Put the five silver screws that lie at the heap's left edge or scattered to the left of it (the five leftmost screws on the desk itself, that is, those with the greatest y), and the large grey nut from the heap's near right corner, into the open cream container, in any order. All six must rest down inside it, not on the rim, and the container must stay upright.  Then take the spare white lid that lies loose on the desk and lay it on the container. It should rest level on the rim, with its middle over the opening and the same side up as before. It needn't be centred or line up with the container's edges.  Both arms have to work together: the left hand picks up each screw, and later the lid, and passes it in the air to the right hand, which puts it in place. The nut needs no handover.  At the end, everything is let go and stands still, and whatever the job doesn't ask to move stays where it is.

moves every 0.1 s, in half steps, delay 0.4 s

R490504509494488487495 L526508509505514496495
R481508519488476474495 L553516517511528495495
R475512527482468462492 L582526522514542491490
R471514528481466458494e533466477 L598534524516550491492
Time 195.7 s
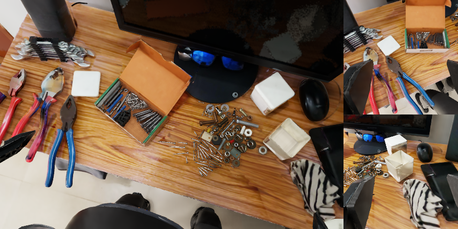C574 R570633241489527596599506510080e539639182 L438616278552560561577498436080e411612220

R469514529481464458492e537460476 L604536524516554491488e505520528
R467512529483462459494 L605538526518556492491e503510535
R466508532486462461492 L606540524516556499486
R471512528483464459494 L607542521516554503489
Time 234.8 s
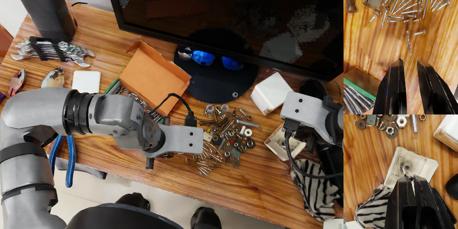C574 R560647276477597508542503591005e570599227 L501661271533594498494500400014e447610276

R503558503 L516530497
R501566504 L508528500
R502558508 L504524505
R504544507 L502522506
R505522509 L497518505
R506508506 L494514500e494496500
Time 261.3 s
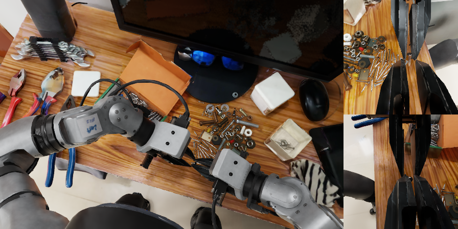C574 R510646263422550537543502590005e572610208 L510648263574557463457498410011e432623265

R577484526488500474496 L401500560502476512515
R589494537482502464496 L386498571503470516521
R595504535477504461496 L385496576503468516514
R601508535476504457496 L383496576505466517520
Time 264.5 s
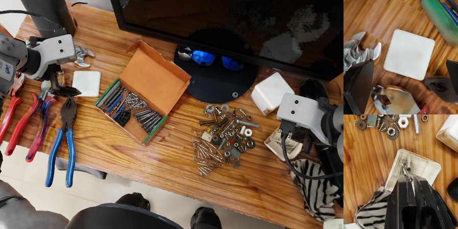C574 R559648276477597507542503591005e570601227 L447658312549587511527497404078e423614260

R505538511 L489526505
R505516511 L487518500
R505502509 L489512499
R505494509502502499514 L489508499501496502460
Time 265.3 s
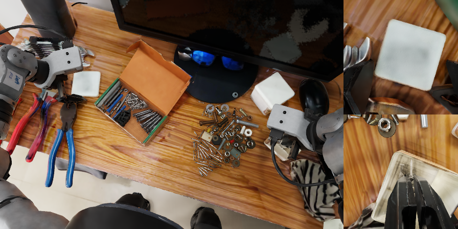C574 R560663276477597507542503591007e569607228 L447668313549586513527500404070e425618260

R502492508 L492506496
R502466508 L486480494
R502440508 L481452491
R492412502506504505500 L472420471499506503490
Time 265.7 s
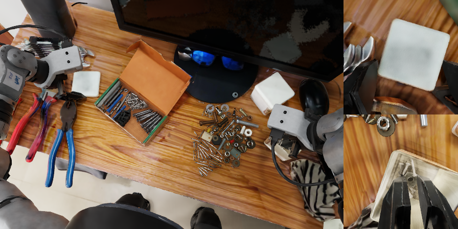C574 R560663276477597507542503591012e569607228 L447668313549586513527499404069e424618260

R479398498508504512500 L468400458502512499490
R449426491515506527517 L511406440501524497490
R424460486523506539517 L560420431503532495490
R411482482527508546525 L609448434501532496490
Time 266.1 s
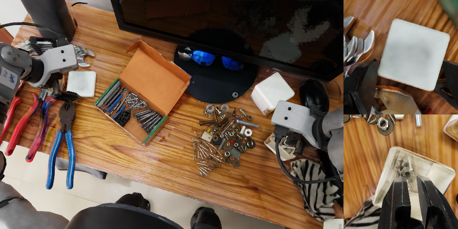C574 R561657277478597508542502591012e570604227 L444664311547587512527498404069e423615258

R407482485529508547517 L631470444501528496490
R407478489531508547523 L641484450501524497490
R407476489532508549516 L631494449501520502490
R409474491534506548522 L624500449499520504490
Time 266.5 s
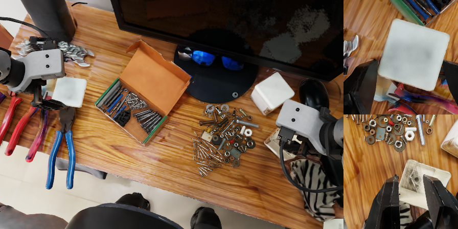C574 R554648273465592516546502589030e571600221 L447649300548588504514498401069e417605253

R411474490534508548516 L621502450500518506490
R423474495530506541517 L617504453500518508490
R434476496525506534510 L615504453500516508490
R461480502517504520505 L603506461500514508490
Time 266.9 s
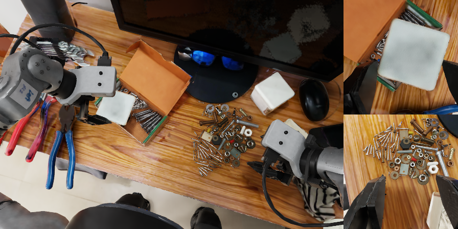C574 R539648268444576531552503586059e573602211 L474645290553585496495498400069e421607258

R480484502509502510500 L595504468500512508490
R495488506506500505500 L571504484502506508490
R497492503 L551504495504502505490
R499494503 L523504505
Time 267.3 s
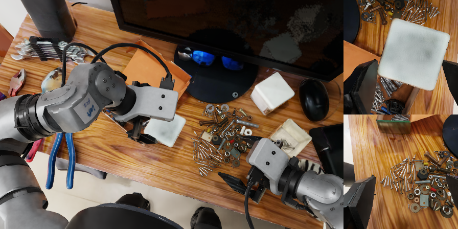C574 R527647266431557544555502583078e572603205 L498643280551585487478498402069e437613271

L509500510
L502498514504496501490
L504496511
L503496510
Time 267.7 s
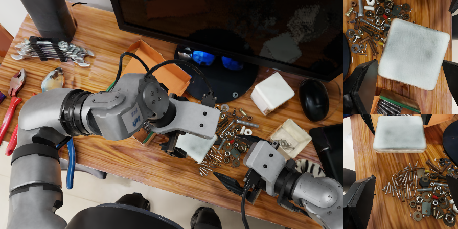C574 R525645266429554546555501584078e572603204 L511644274547587482470496405069e451613276

L503496510
L503496510
L503496510
L503496510
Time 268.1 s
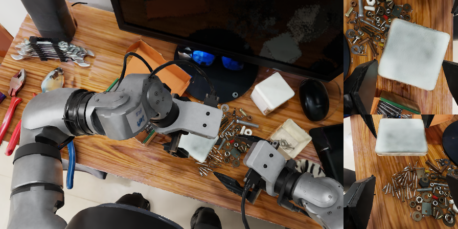C574 R525645267429554546555501584078e572603204 L511645274546587483471496404069e452613276

L503496510
L503496510
L502496508
L502498506
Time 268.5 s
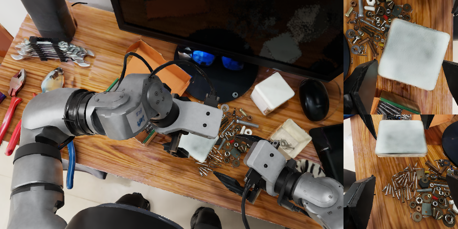C574 R525645267429553546555501583078e572603204 L511645274546587483471496404069e452613276

hold
hold
hold
hold
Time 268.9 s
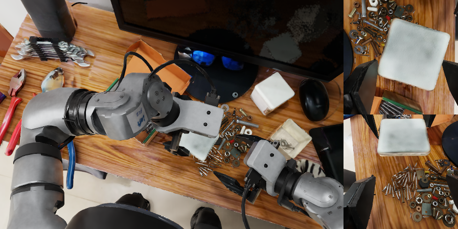C574 R525645267429553546555501583078e572604204 L511644275547587484472498404069e452613276

R485500507
R471500513
R463504516
R464508511495498497500
R471510509495498497500
R475510508
R486510502
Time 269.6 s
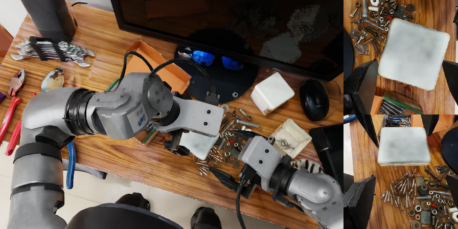C574 R522644269429552547555500583078e572606206 L511644276547587485472498404069e452613276

R494506500
R499504496497500499460
R499502496497500499460
R497502497499498498460
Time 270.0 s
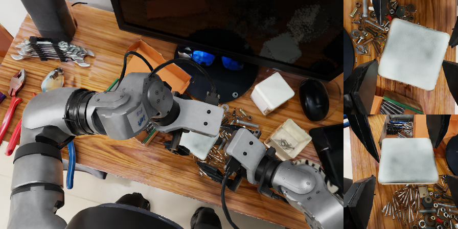C574 R517645272428552546555501584078e572610210 L511644276547587485472498404069e452613276

R499502498499498498460
R499500498499498498460
R500500500499500498460
L499500498500500500514
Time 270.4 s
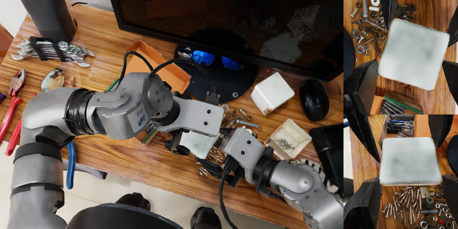C574 R517645271428553546555502584063e572610211 L511644276547587485472498404069e452613276

L499500498500498500512
L500500500500498500509
Le496492501
Le494492500
